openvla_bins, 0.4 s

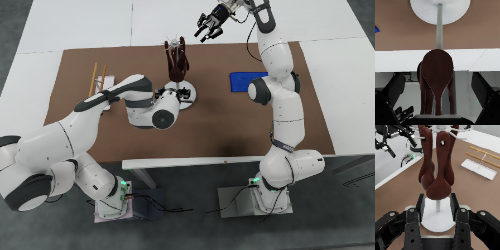R 57 -412 1070, -69 70 19, -63 -70 33, 42. L -60 -165 1037, 6 -43 90, -100 -3 5, 88. Camera 1156, -2 -43 -90

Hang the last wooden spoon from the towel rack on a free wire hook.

128 128 128 128 128 128 121 128 128 128 128 127 128 255
